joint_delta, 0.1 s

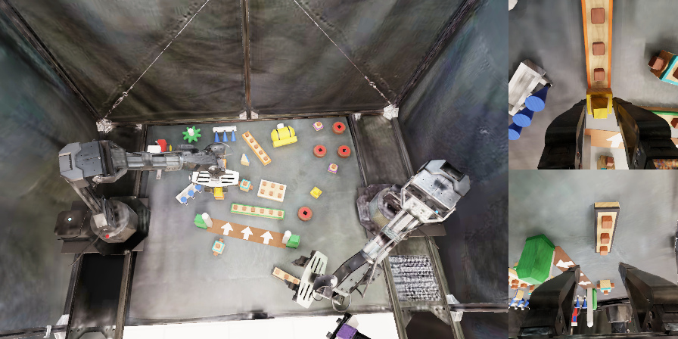R joints 42 11 22 -36 52 -85, -193 -103 78, 25 43 -87, -86 51 0, 47. L joints 17 11 23 0 55 -70, 99 124 45, -1 0 -100, -7 -100 0, 30. Camera -276 10 1033, 42 -2 -91, -5 -100 0

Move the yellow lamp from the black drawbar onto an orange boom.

R500500500500500500501 L499507497499498499470
